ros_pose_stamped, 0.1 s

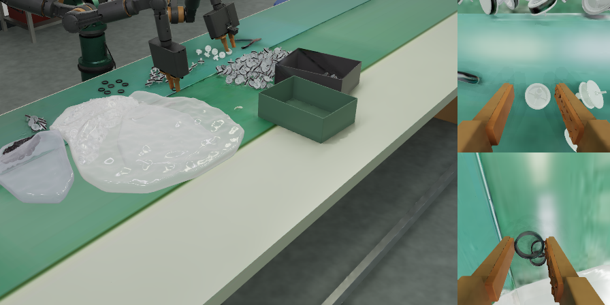R 599 -143 43, 5 12 -99, 99 -14 3, 23. L 491 264 31, 30 10 -95, 5 -100 -9, 32. Camera 1802 -1306 826, -55 65 -53, 77 64 0
right_pose: {position: {x: 0.5990, y: -0.1426, z: 0.0431}, orientation: {x: -0.754, y: -0.654, z: -0.056, w: 0.029}}
right_gripper: {position: 0.0232}
left_pose: {position: {x: 0.4913, y: 0.2640, z: 0.0311}, orientation: {x: -0.987, y: -0.016, z: -0.153, w: 0.047}}
left_gripper: {position: 0.0324}

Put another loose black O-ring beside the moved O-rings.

right_pose: {position: {x: 0.5918, y: -0.1448, z: 0.0749}, orientation: {x: -0.743, y: -0.665, z: -0.067, w: 0.025}}
right_gripper: {position: 0.0192}
left_pose: {position: {x: 0.4914, y: 0.2665, z: 0.0460}, orientation: {x: -0.987, y: -0.015, z: -0.155, w: 0.045}}
left_gripper: {position: 0.0321}
